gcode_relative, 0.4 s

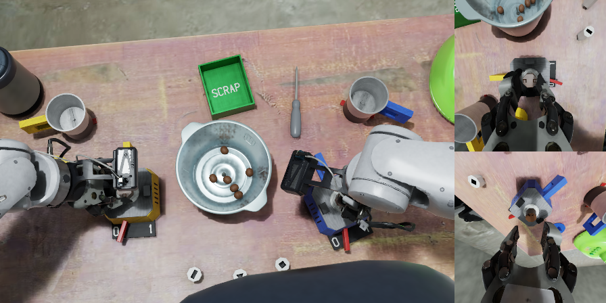R 305 -198 143, 0 -1 -100, 90 -44 0, 47. L 357 201 97, -1 -57 -82, -100 3 -1, 27. Camera 194 27 1082, 22 -2 -98, -9 -100 0

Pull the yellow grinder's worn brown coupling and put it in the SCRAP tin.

T1 G91 G1 X0.0 Y0.0 Z0.0 A0.0 B0.0 C0.0 S45.9
T2 G91 G1 X0.3 Y-1.2 Z21.4 A0.1 B0.1 C-0.1 S0.0
